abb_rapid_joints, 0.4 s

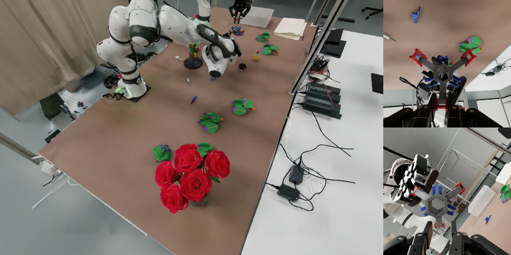R joints -21 43 51 -114 87 116 -93, 479 -29 295, -15 98 15, 54 21 -81, 32. L joints -72 3 28 -118 -69 151 -86, 489 15 374, 20 -77 -61, 98 18 10, 19. Camera 859 -1159 866, -32 51 -80, 86 50 -3
T_ROB_R: MoveAbsJ [-20.9,42.6,51.1,-113.9,87.4,115.6,-92.8], vmax, fine, tool0;
T_ROB_R: g_MoveTo 32.3;
T_ROB_L: MoveAbsJ [-71.9,3.0,28.4,-117.7,-68.6,151.4,-86.0], vmax, fine, tool0;
T_ROB_L: g_MoveTo 19.2;

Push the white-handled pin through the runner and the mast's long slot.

T_ROB_R: MoveAbsJ [-21.7,41.5,50.9,-115.1,85.2,114.3,-92.2], vmax, fine, tool0;
T_ROB_R: g_MoveTo 32.2;
T_ROB_L: MoveAbsJ [-71.9,3.1,28.4,-117.6,-68.6,151.4,-86.0], vmax, fine, tool0;
T_ROB_L: g_MoveTo 0.5;
